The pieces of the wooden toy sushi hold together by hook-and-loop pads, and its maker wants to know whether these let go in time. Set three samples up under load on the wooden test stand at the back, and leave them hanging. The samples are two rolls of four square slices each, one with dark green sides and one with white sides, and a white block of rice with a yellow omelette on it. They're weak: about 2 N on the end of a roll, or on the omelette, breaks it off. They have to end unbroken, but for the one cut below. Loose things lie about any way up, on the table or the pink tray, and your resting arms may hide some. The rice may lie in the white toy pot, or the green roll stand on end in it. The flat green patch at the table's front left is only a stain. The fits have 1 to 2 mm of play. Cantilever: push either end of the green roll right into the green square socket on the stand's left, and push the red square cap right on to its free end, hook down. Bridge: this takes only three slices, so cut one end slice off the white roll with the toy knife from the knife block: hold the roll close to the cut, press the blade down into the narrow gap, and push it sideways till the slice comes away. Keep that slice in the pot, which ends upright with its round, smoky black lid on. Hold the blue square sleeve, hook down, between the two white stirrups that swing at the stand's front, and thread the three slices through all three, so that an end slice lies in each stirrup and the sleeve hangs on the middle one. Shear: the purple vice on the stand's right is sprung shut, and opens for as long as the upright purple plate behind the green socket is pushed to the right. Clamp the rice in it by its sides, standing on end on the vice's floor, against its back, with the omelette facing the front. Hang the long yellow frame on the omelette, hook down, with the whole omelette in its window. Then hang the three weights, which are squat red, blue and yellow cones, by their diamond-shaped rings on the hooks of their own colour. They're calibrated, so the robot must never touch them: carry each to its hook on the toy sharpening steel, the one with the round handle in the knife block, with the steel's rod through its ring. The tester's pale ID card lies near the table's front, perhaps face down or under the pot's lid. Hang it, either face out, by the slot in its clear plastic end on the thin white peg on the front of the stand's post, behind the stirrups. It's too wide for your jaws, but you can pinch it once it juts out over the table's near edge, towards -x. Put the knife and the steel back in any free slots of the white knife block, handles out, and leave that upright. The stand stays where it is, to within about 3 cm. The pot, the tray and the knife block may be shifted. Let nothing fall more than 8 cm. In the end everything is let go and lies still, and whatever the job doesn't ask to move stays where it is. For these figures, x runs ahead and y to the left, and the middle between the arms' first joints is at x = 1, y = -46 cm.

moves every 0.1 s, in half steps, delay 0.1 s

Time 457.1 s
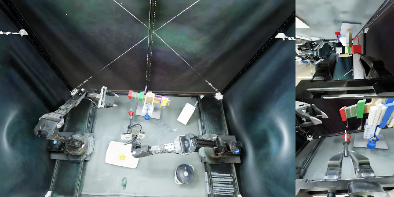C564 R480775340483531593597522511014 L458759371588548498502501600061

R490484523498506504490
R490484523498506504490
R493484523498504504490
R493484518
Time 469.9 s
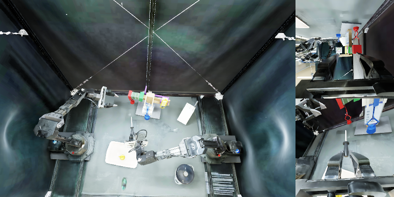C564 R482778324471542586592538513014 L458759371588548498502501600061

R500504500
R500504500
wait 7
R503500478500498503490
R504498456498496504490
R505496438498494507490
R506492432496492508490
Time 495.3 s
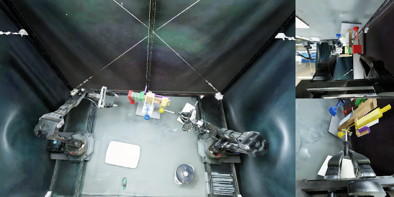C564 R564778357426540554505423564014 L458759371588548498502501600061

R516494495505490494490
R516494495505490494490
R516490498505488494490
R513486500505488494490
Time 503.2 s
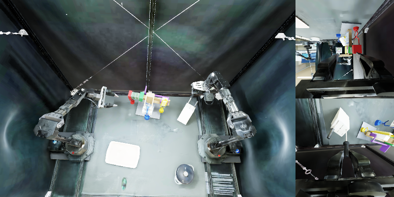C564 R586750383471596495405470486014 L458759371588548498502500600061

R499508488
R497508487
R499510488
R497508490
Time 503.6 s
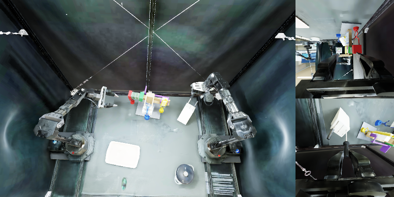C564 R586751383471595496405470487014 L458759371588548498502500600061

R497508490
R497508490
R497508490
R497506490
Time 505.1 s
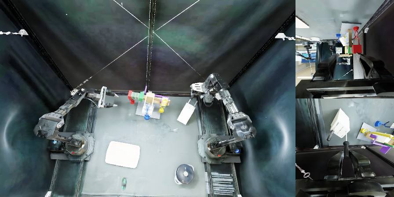C564 R585752382471595495406470486014 L458759371588548498502500600061

hold
hold
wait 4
R496510495
R491522489
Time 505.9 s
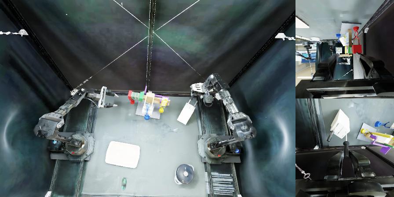C564 R585753381471595495406470486014 L458759371588548498502500600061

R489528486
R487532483
R487532483
R488532484498500501490
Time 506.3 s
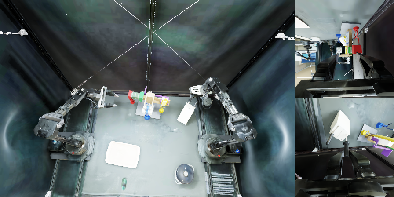C564 R584758379471595495406470486014 L458759371588548498502500600061

R488530484
R489528486
R490522487
R491518489
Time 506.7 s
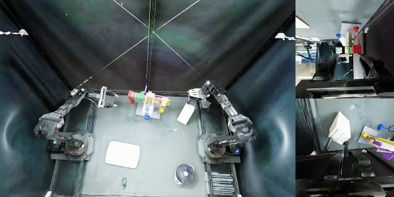C564 R582763376470595495406470486014 L458759371588548498502500600061

R493516490
R493514490
R493514490
R493514490
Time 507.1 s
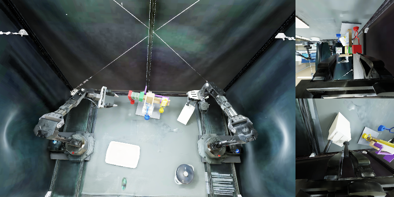C564 R581765375470595495406470486014 L458759371588548498502500600061

R494510495
R495506496
R496504498
R499504498
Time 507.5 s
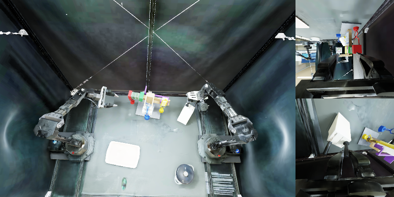C564 R581766374470595495406470486014 L458759371588548498502500600061

R499504498
R499504498
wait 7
R499502498497500500522
R499502498497500500522
R499502498499500498517
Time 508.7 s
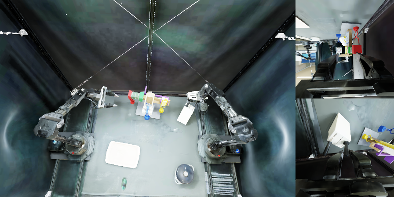C564 R581767374470595495406470486025 L458759371588548498502500600061

hold
hold
hold
hold
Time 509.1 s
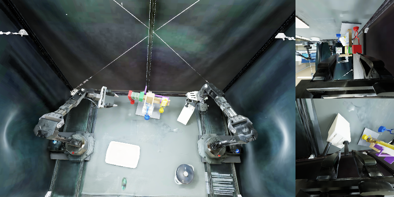C564 R580767374470595494406470486035 L458759371588548498502500600061

R505484504
R511466504
R515448506
R520438510
R521428511
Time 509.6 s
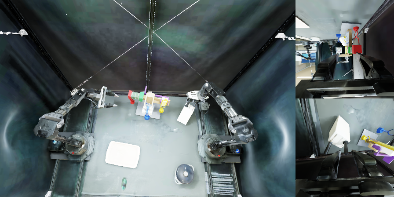C564 R582763373471595492406470486035 L458759371588548498502500600061

R520424510
R517426509
R517430509
R513442507
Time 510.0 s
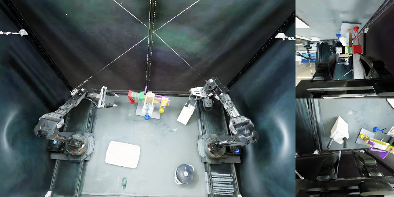C564 R584753374471595492406470486035 L458759371588548498502500600061

R510452507
R509466506
R508478507
R508484507
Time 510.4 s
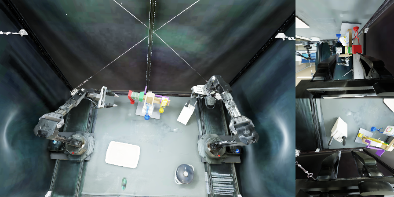C564 R585747374471595492406470486035 L458759371588548498502500600061

R505486506
R505486506
R505486506
R505486506
R505486506
R505490504
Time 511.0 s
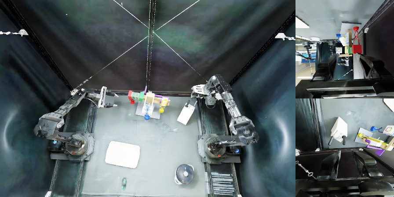C564 R585746374471595493406470486035 L458759371588548498502500600061

R504494502
R501496502
hold
hold
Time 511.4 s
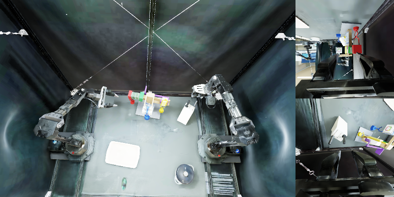C564 R586746375471595494406470486035 L458759371588548498502500600061

hold
hold
hold
hold
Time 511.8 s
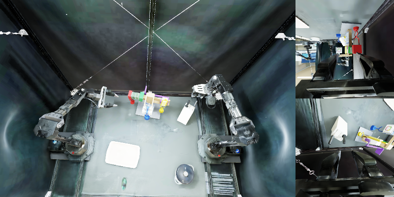C564 R586745375471595494406470486035 L458759371588548498502500600061

hold
hold
hold
hold
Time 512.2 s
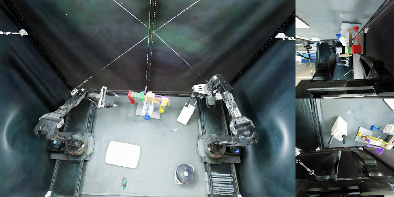C564 R586745375471595494406470486035 L458759371588548498502500600061

hold
hold
hold
hold
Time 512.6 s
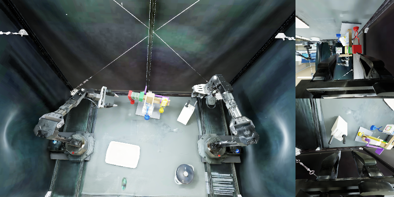C564 R586745375471595494406470486035 L458759371588548498502500600061

done
